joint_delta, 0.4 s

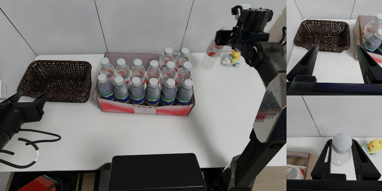R joints 0 114 -104 21 1 1, 509 -337 260, 89 -1 -46, -1 -100 0, 32. L joints -22 64 -73 38 19 -10, 231 294 297, 91 -2 -42, -2 -100 1, 65. Camera -16 -10 708, 49 -1 -87, -3 -100 0

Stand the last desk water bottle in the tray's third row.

R557508268603504493468 L500500500500500500501
